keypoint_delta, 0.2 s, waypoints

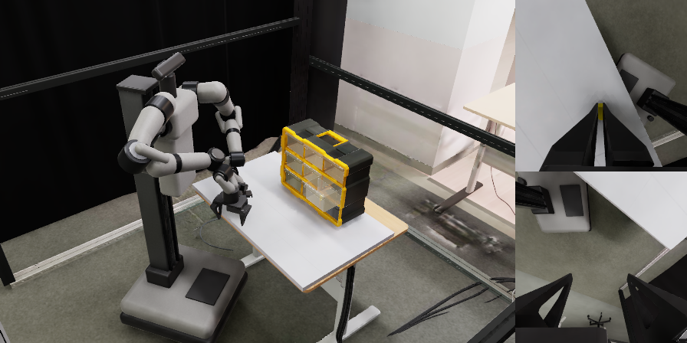R -96 1103 1304, -3 100 -3, 93 1 -38, 89. L -70 1289 1565, 6 95 -31, -99 1 -16, 7. Camera 1307, 0 56 83, 100 0 0

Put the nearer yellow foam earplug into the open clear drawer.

R500500500500500500500500500 L499485502493500500502501500
